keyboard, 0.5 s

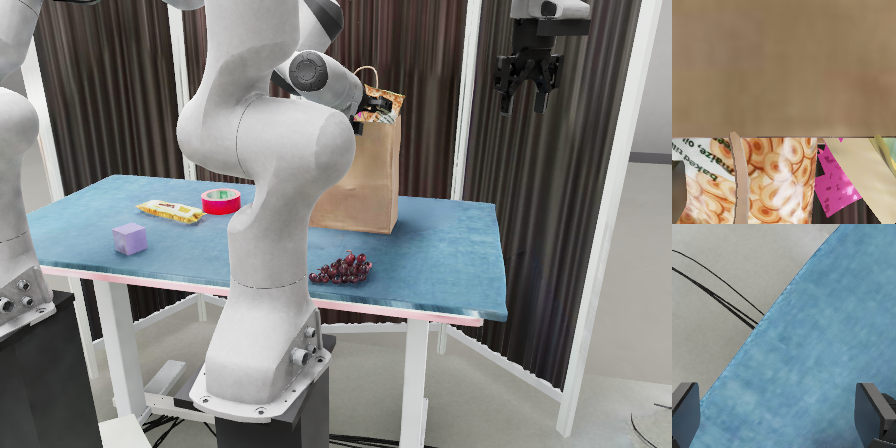R 348 177 1013, -1 100 0, -91 -1 -42, 70. L 70 221 1255, 36 35 87, -92 0 38, 85. Camera 504, 0 37 93, 100 0 0

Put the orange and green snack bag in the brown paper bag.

L> d1 r1 s1 q4
